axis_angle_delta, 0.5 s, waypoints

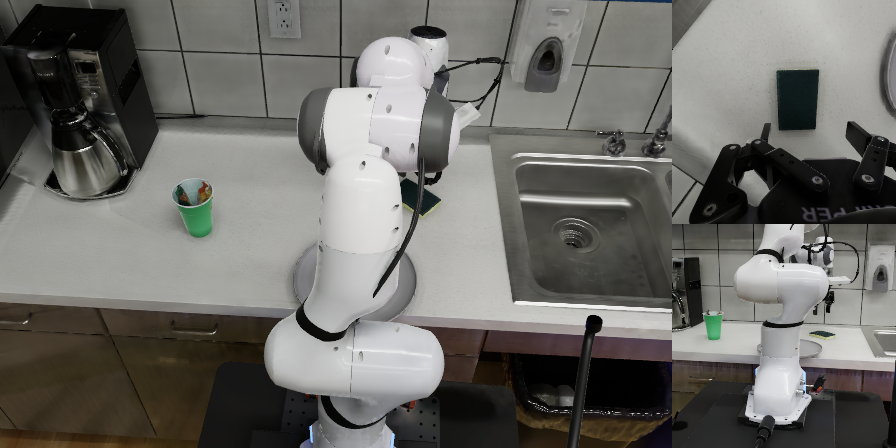R 631 -92 110, 0 -1 -100, -78 63 -1, 88. Camera -498 -28 1121, 68 7 -73, 10 -100 0

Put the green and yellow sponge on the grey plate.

position: -0.1 -0.6 -9.6; rotation: 0.04 0.23 0.97 1.7; gripper: 8.8
